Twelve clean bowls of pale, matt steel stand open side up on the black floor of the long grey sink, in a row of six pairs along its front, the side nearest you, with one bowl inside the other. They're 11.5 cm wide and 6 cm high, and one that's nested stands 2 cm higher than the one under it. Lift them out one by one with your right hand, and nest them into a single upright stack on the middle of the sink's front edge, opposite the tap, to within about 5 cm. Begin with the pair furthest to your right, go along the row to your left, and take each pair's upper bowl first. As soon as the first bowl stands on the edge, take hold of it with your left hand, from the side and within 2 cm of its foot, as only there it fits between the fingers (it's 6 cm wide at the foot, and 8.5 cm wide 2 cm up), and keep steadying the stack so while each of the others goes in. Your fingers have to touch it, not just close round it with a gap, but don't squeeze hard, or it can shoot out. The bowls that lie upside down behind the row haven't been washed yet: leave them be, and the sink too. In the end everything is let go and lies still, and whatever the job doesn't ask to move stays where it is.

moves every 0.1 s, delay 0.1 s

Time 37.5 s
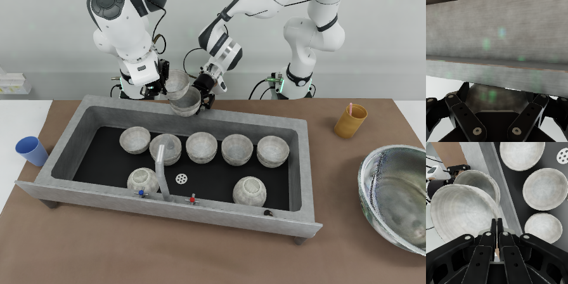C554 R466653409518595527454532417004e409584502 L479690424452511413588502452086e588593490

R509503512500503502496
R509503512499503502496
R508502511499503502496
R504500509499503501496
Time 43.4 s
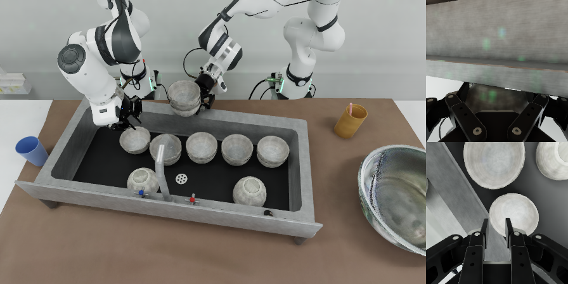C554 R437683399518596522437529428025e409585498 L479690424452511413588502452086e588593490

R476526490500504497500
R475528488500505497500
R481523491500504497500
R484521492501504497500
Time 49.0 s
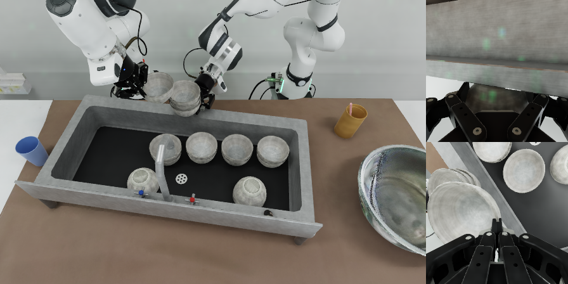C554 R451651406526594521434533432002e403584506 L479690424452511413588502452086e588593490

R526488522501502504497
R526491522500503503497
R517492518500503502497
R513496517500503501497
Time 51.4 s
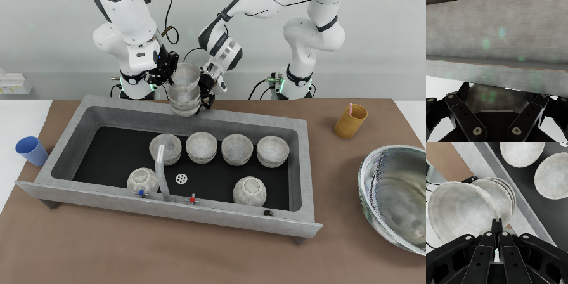C554 R470652418524595521431532434003e401584510 L479690424452511413588502452086e588593490

R499502497
R499501497
R499501497
R499501497
R499501497
R499501497
R499501497
R500501497
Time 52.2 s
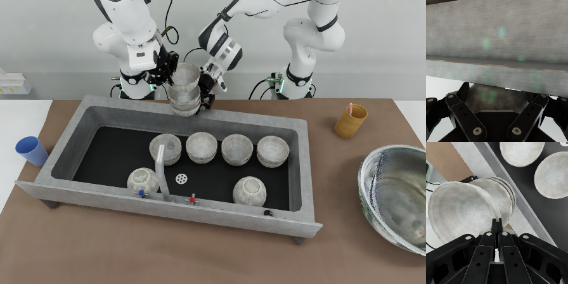C554 R470652418523595521431531434003e401584510 L479690424452511413588502452086e588593490

R500501498
R501501498
R501500498
R501512500
R501523502502500501497
R500533503
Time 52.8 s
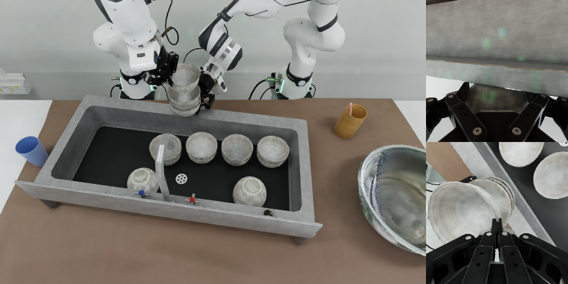C554 R470653418523595521431531434003e401584510 L479690424452511413588502452086e588593490

R500539504
R500532504
R499523504
R499512503
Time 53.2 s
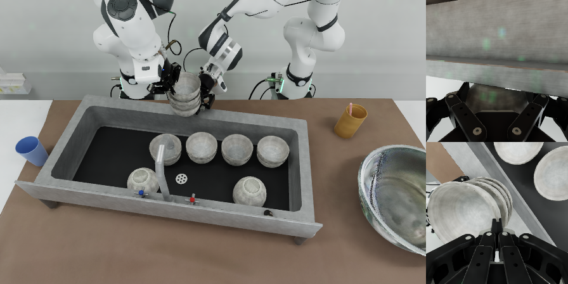C554 R470663418521595522430530436003e403584509 L479690424452511413588502452086e588593490

R499504503
R499501502501498498497
R499500502501498498497
R498500502501498498523
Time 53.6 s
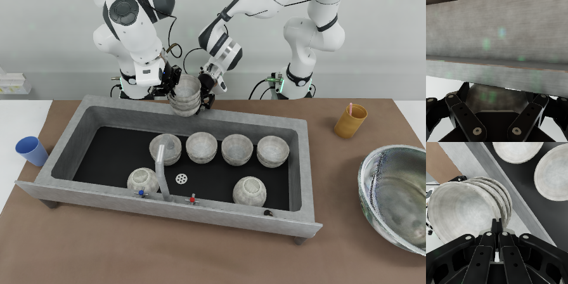C554 R470665419521595522430530436003e403584509 L479690424452511413588502452086e588593490

R498499502501498498523
R496493499501498498523
R494487497501499498510
R489482489501500499500
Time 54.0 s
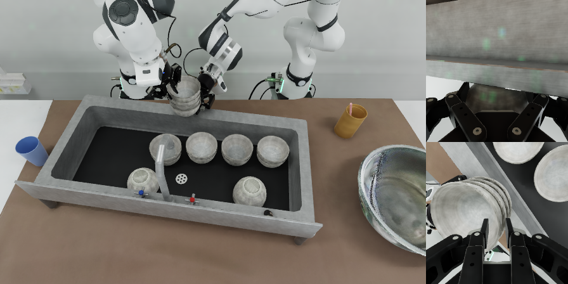C554 R470665418521595522431530435026e403584509 L479690424452511413588502452086e588593490

R484478483502502499500
R478488473502504500500
R475499465503505501500
R481506472503504501500
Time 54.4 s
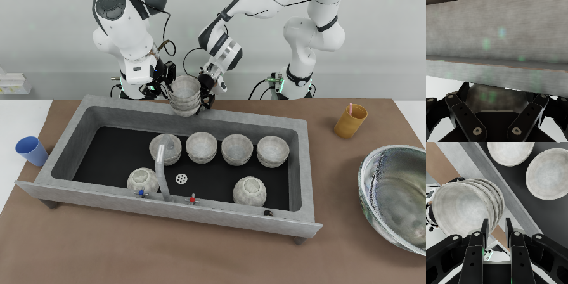C554 R466660414523595521429531437026e403584508 L479690424452511413588502452086e588593490

R484516472503504502500
R487523472504504501500
R487528468503505501500
R492521474503504499500
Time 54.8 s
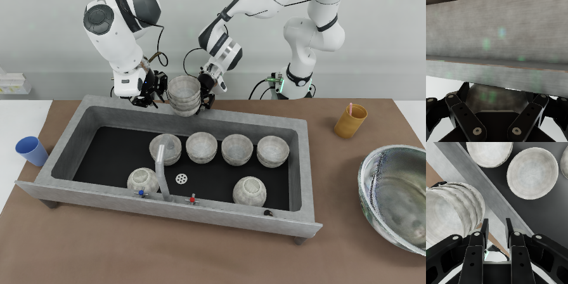C554 R459665406521595521425530440026e407584504 L479690424452511413588502452086e588593490

R492524473502505499500
R493526472502505499500
R491530469502506498500
R493523475502504498500
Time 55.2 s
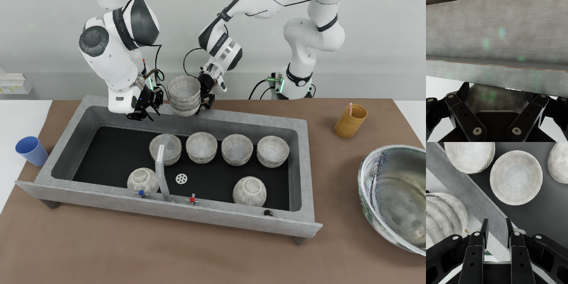C554 R455673399520596521422529444026e411585498 L479690424452511413588502452086e588593490

R492526473502504498500
R492528471502505499500
R492530469502505499500
R494524475501504499500
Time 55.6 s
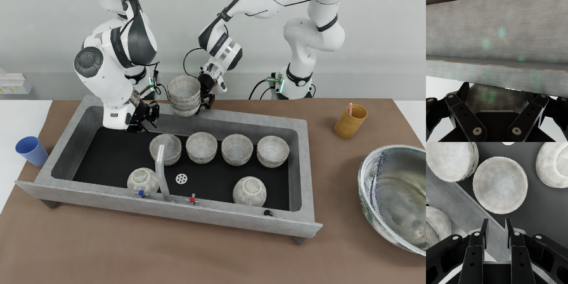C554 R452681393521595521420529448026e416586492 L479690424452511413588502452086e588593490

R495523477501503498500
R497520479501503498500
R497518481501503498500
R497516482501503498500
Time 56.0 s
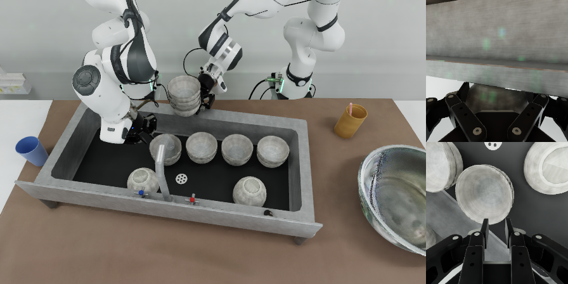C554 R449688388521595522418529451026e420588486 L479690424452511413588502452086e588593490

R499513484501503498500
R501512487501502497500
R502510489500502497500
R502510491
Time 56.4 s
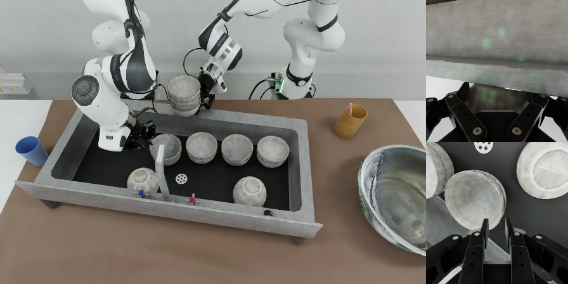C554 R448693385521595522417529453026e423590483 L479690424452511413588502452086e588593490

R502509492
R503510493
R503509494
R502507495
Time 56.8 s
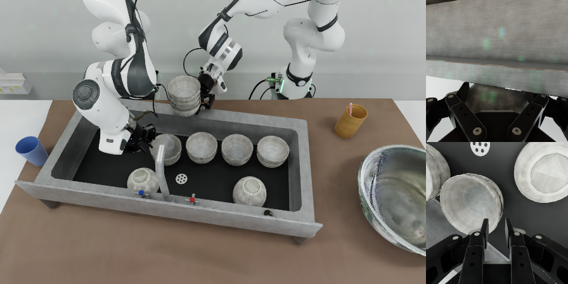C554 R448695384521596521417529453026e424591482 L479690424452511413588502452086e588593490

R502504496
R502502496
R503501496501501497500
R503501496501501497500
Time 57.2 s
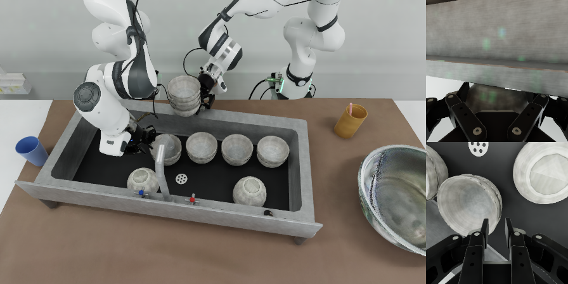C554 R448696384521595521417529453026e424591481 L479690424452511413588502452086e588593490

R502501497
R501501497
R501500498
hold
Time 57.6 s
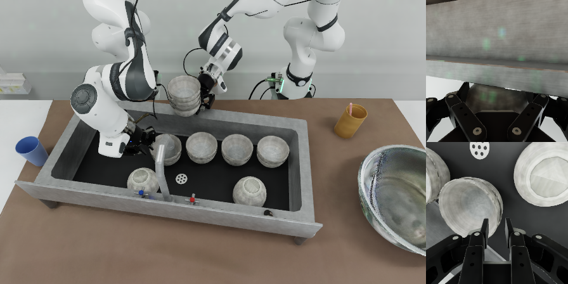C554 R448697383523595521417531454026e424591480 L479690424452511413588502452086e588593490

hold
R500499502
R500499502
hold
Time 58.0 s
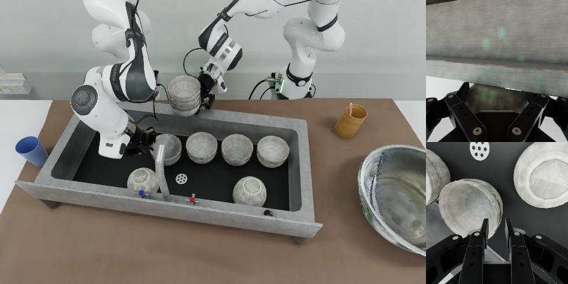C554 R448697383523595522417531454026e425592480 L479690424452511413588502452086e588593490

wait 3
R502510503
R504521505
R505525506
R505527506
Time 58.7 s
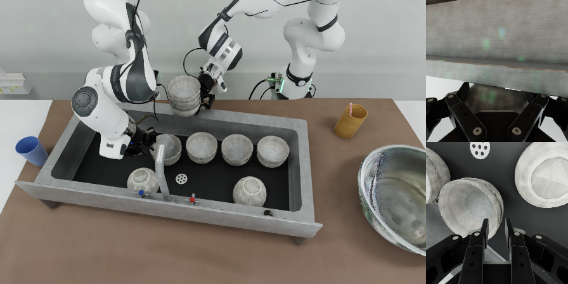C554 R449698383523595523417532454026e425592479 L479690424452511413588502452086e588593490

R505520505
R504512503
R504506502
R503503502
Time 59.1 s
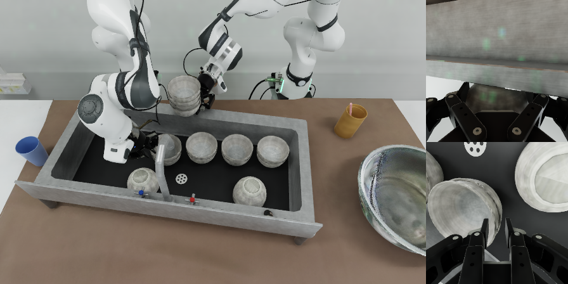C554 R449703384523594524417531454026e427593478 L479690424452511413588502452086e588593490

R503503502
R503503502
R503502503498500500474
R503500504498500500474
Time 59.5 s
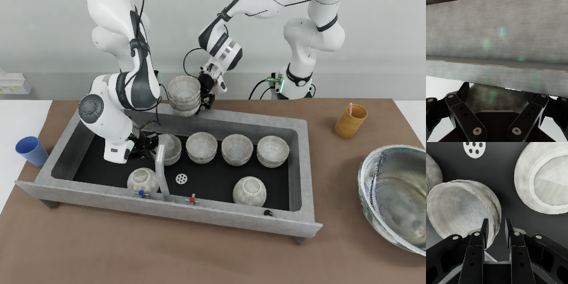C554 R449704384523595523417531454025e427593478 L479690424452511413588502452086e588593490

R502493504499500499476
R501486504499500499492
R499471504
R499457505
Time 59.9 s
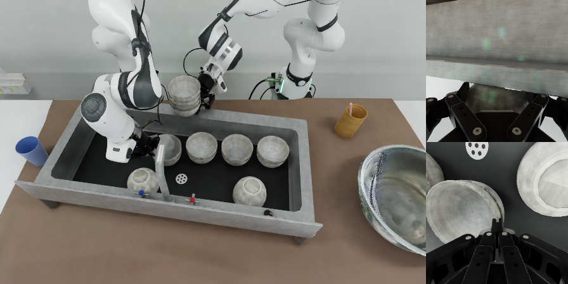C554 R451704384523595522417531453003e426592479 L479690424452511413588502452086e588593490

R501437508
R500421510
R500412510501501503497
R500409510501501504497
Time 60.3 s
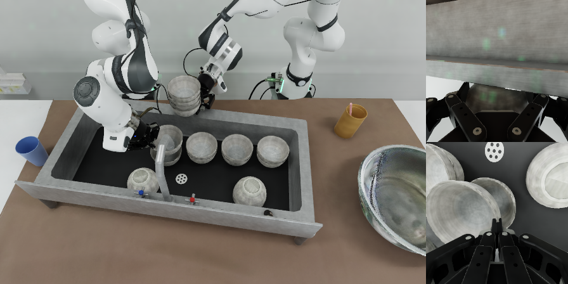C554 R453689385526594521418533453003e422590484 L479690424452511413588502452086e588593490

R500412512501501504497
R501415513501502505497
R503421518501502505497
R505424523501502506497
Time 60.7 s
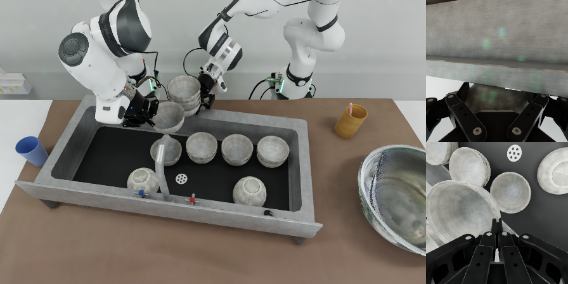C554 R456664389527594521419534452003e417587491 L479690424452511413588502452086e588593490

R507437533501502506497
R509447540501502506497
R509466546500502505497
R507479548500502505497
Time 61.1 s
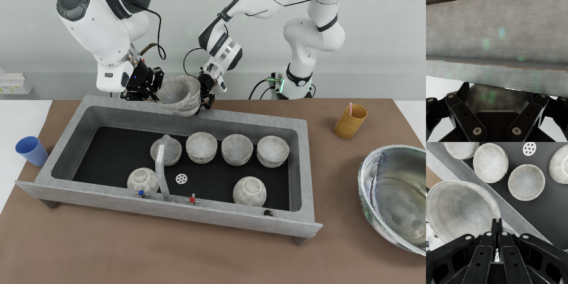C554 R462646397527594522419534453003e413585496 L479690424452511413588502452086e588593490

R505490548500502505497
R499497536500502504497
R497502531500502504497
R495505525499503504497
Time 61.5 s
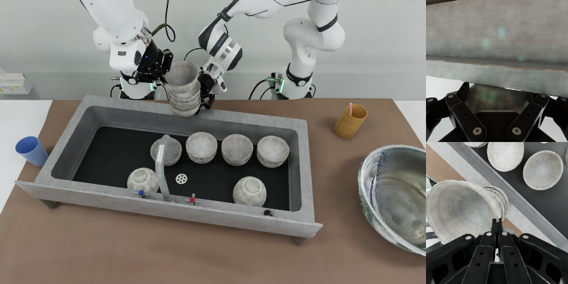C554 R467642410525594523419534452003e407584503 L479690424452511413588502452086e588593490

R496507523498503504497
R496506520498503504497
R496504518498503503497
R493502513498503503497
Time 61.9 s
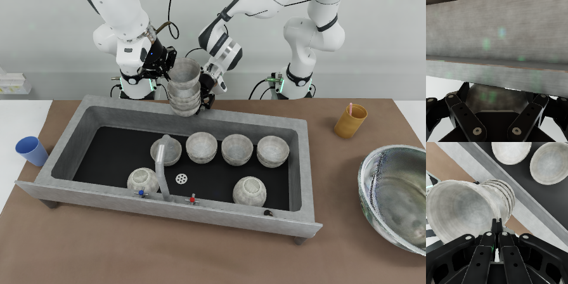C554 R469644416525594524419534452002e404584507 L479690424452511413588502452086e588593490

R492502509498503503497
R491503508498503504497
R492503507498503504497
R493504508498503504497
